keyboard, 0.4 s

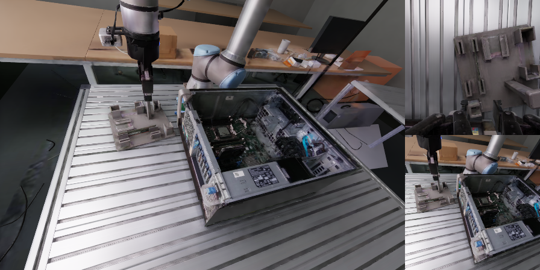R -118 302 420, -1 100 1, -32 -1 95, 35. Camera 496, 13 73 67, 98 -18 0

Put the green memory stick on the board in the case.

> a27 f73 s4 q6 l1 x1
